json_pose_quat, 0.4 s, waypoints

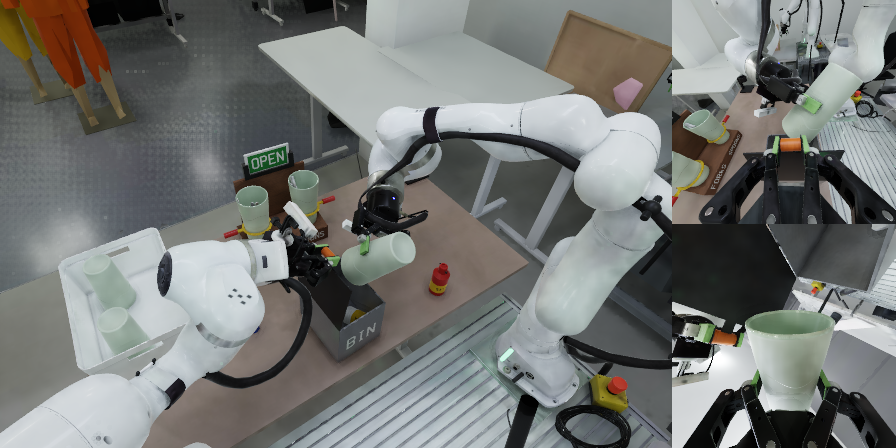R 228 -41 307, -77 62 -15, -45 -69 -57, 77. L 295 48 311, 5 -88 -48, -100 -6 0, 31. Camera -182 337 982, 59 -38 -72, -54 -84 1
{"right": {"position": [0.228, -0.041, 0.307], "rotation": [0.391, -0.758, 0.026, 0.522], "gripper": 0.077}, "left": {"position": [0.295, 0.048, 0.311], "rotation": [0.351, 0.626, -0.590, 0.369], "gripper": 0.031}}

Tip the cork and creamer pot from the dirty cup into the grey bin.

{"right": {"position": [0.207, -0.088, 0.336], "rotation": [0.358, -0.773, 0.107, 0.513], "gripper": 0.037}, "left": {"rotation": [0.351, 0.624, -0.593, 0.368], "gripper": 0.000}}
